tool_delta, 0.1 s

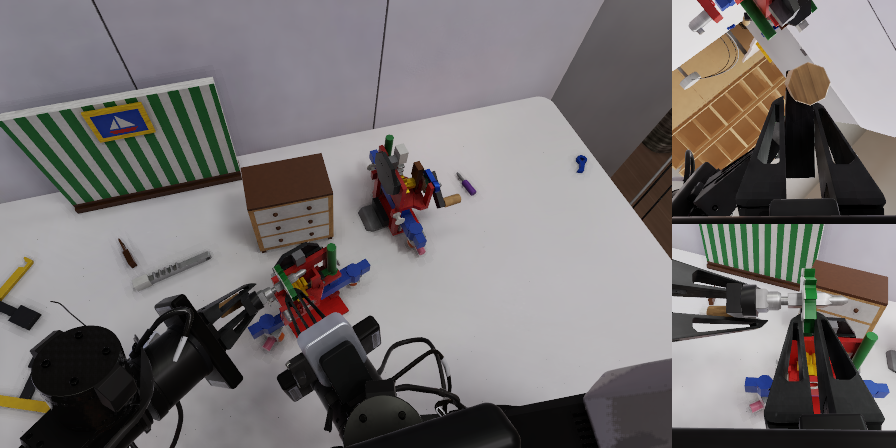R -42 435 173, -52 10 85, 84 -8 53, 7. L -94 454 184, 58 29 76, -51 -61 61, 16. Camera 663, 0 85 52, 100 0 0

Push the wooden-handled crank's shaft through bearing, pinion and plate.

R500508501500500501493 L503500495500500501484
